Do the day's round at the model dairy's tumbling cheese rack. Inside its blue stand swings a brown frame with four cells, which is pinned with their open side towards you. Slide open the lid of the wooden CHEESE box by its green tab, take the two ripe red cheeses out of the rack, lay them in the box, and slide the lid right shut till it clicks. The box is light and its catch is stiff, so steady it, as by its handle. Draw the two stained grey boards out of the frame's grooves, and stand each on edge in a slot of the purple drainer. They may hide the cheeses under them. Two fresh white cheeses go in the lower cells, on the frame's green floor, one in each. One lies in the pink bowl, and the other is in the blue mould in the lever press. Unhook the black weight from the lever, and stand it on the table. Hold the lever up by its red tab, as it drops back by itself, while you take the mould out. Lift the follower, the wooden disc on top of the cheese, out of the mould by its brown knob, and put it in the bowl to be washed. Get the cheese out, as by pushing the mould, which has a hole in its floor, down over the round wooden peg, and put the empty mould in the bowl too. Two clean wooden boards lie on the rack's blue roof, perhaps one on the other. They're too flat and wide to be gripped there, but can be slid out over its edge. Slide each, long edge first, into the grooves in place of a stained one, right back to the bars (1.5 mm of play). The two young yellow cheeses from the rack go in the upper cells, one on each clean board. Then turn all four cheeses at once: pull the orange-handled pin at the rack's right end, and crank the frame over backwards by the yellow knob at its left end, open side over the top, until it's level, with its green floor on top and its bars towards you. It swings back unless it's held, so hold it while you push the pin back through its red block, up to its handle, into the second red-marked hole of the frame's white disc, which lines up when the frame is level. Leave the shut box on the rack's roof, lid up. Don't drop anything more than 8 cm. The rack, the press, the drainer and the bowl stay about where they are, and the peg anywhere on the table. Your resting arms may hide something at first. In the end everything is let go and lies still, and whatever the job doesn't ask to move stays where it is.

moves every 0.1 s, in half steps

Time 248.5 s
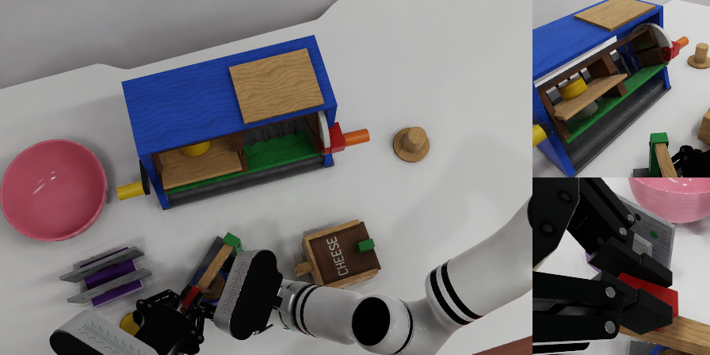C573 R481729282438576522534500594050e567630282 L479704277538564567587500450012e416617192

R516484495
R536490486
R545498483
R545498485
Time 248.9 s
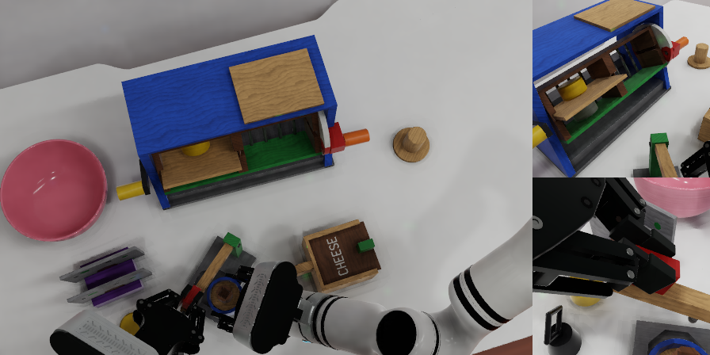C573 R486727278438576522533500594050e571630283 L479704277538564567587500450012e416617193

R535498490
R522500496
R512500502
R505500504
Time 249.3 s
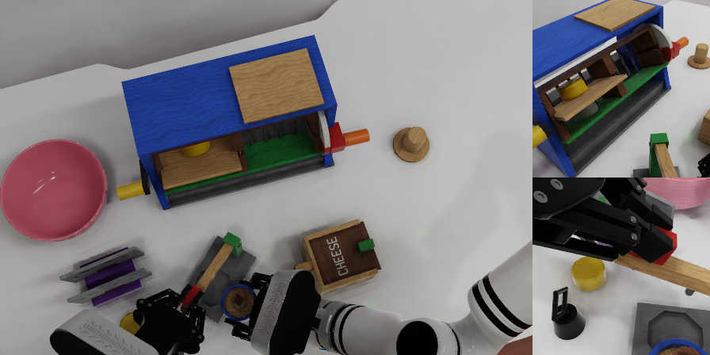C573 R491727276438576522533500594050e575631284 L479704277538564567587500450012e416617193

R503500505
R501500504
R501500504
R501500504
R501500504
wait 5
R497484491500490500490 L495514494
R491468481500482500490 L491528489
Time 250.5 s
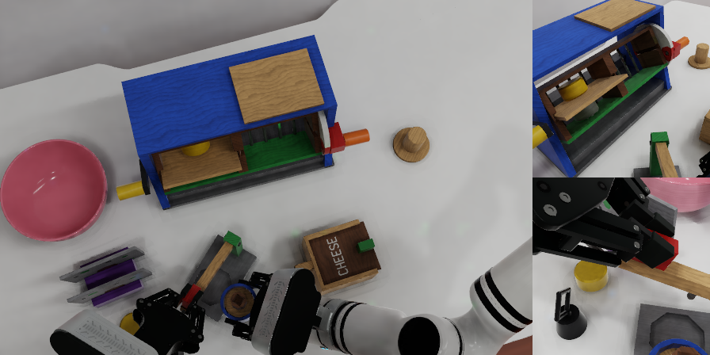C573 R491725275438576519530500596050e575629285 L478705277538564567587501450012e416619191

R491466481500482500490 L491540482498500499506
R492472485500486500490 L493542483
R496486492500492500490 L494534486
R499496496 L495528488
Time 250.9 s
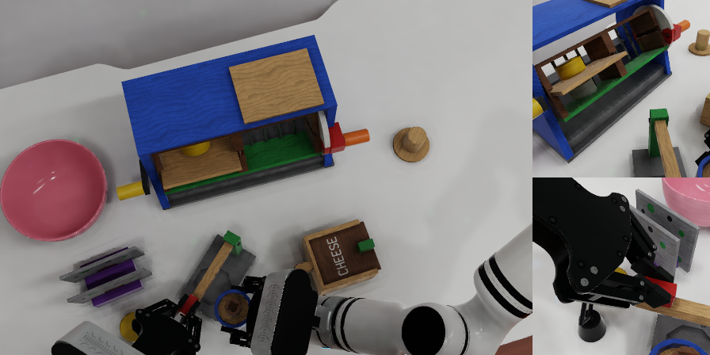C573 R490721273436576515522500598050e574624287 L477711275538564567587500450012e419624186

L498516493500500500516
L500508494500500500516
L501502496500500500512
L502502494
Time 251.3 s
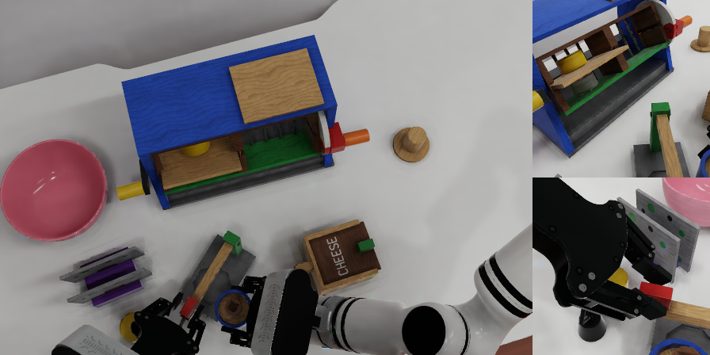C573 R490721273436576514522500598050e574624287 L476713274538564567587500451028e421626184

L501502496
L504502495
L504502495
L497494489
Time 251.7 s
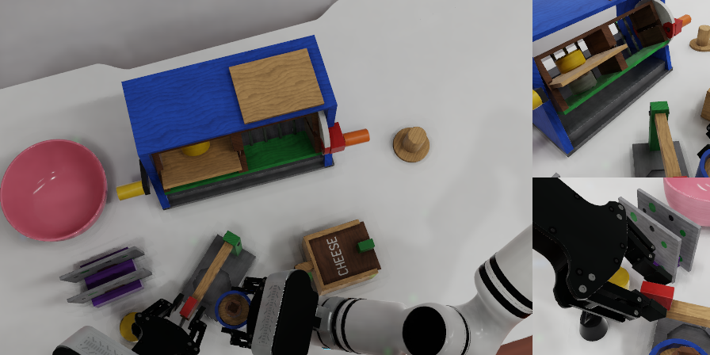C573 R490721272436576514522500598050e574624287 L477713273538564567587500451028e420625184

L491484482
L498460480497516503508
L510438482494530506508
L526458496493544510505
